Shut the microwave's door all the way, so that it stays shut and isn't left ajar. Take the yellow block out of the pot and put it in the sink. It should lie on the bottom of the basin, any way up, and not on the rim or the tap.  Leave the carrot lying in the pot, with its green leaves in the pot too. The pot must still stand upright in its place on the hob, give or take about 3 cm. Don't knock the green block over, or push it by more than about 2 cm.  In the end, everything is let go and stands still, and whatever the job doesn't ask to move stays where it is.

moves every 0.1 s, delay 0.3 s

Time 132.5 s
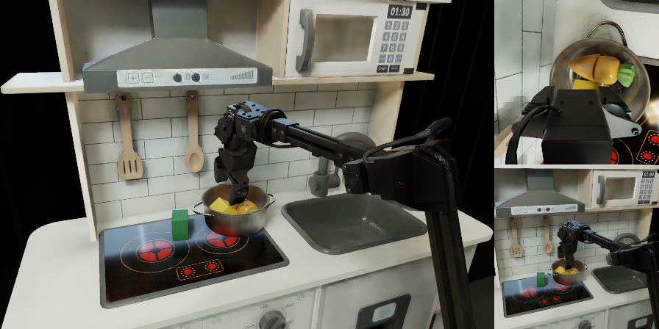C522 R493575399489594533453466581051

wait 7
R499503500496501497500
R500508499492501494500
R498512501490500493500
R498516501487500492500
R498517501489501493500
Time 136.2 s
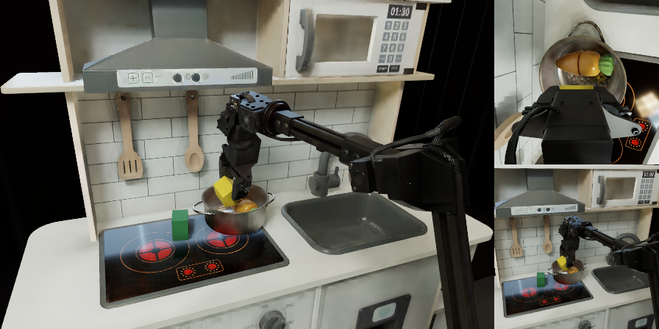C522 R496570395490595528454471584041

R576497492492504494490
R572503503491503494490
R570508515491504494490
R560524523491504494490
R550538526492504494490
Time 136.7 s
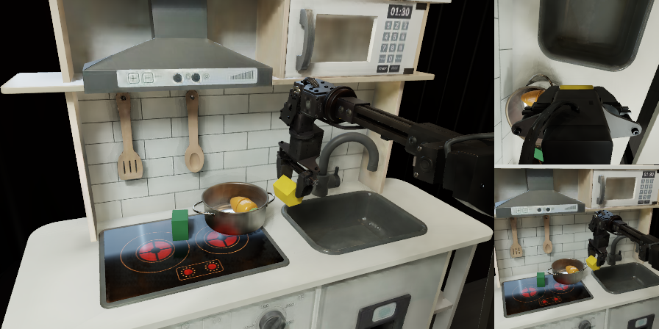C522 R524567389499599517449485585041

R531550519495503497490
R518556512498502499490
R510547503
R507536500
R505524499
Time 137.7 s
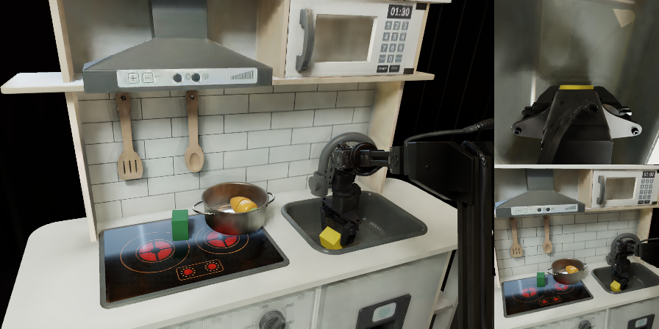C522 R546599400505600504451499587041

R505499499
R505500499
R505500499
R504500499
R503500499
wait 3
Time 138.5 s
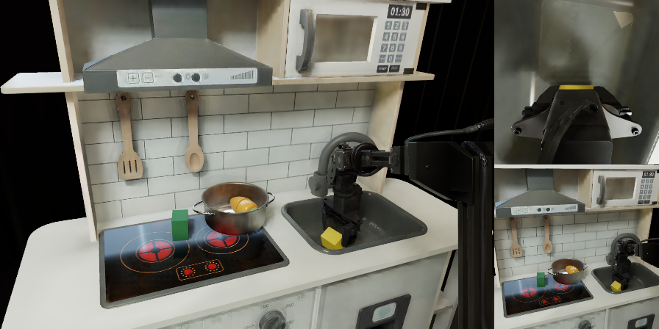C522 R547599400505600504451499587041

R500500499500500500514
R500500499500500500511
R500500500500500500509
R498498502
R498499501
R498499501
R499483501
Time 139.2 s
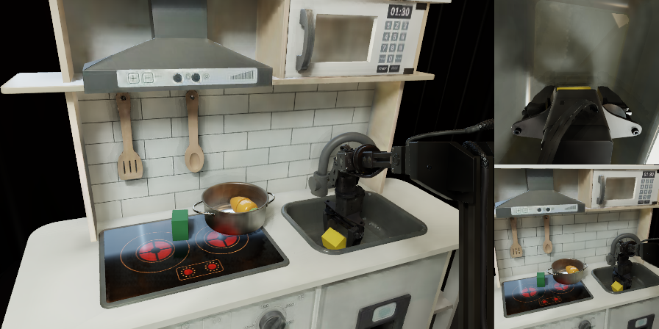C522 R548600399506600503452500588050

R499469501
R500457496
R501449493
R506450483
R509454476
R509466479
R506476485
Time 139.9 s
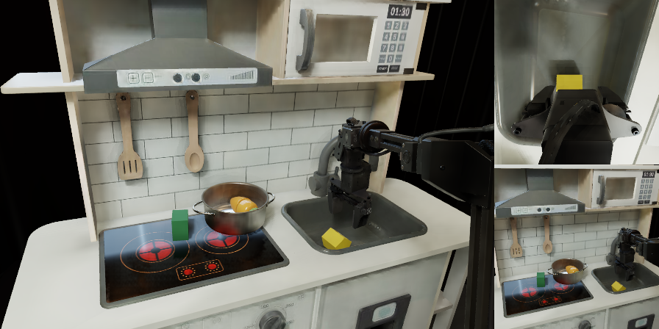C522 R549585396507600501451502587050

R503488491
R501496496
R500499498
R501500498
R501500498
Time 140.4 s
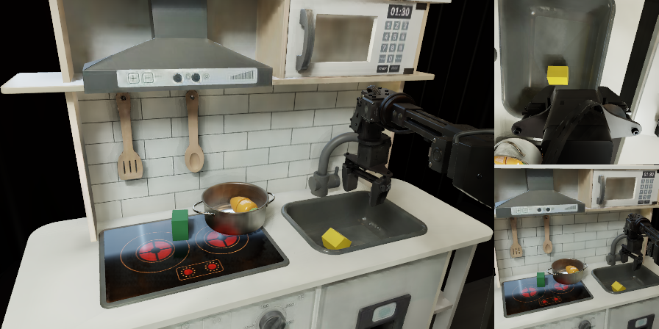C522 R552571390506600505451499587050

R500500498
hold
hold
hold
hold
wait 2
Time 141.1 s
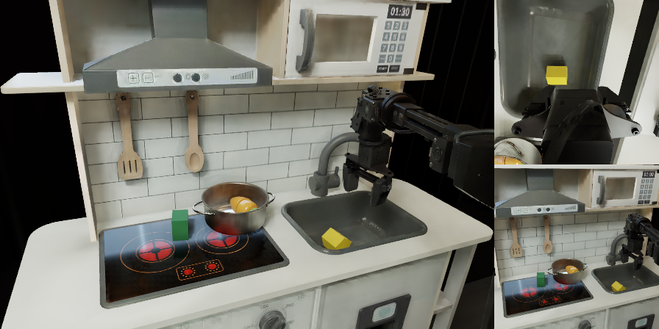C522 R552571390507600505451499587050

hold
hold
hold
hold
hold
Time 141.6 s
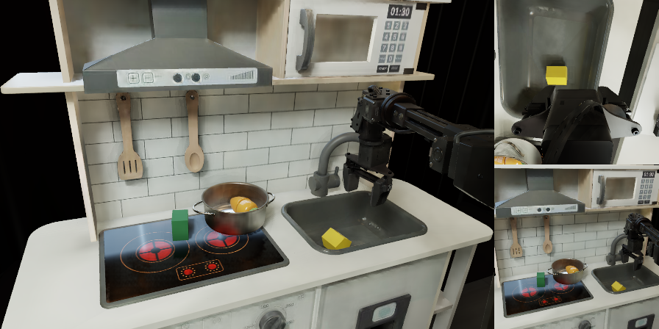C522 R552571390507600505451499587050

hold
hold
hold
hold
hold
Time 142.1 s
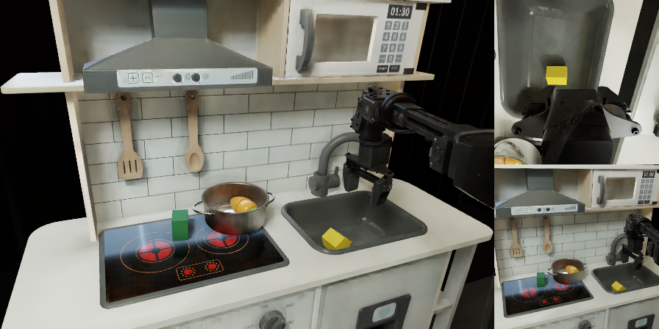C522 R552571390507600505451499587050

done
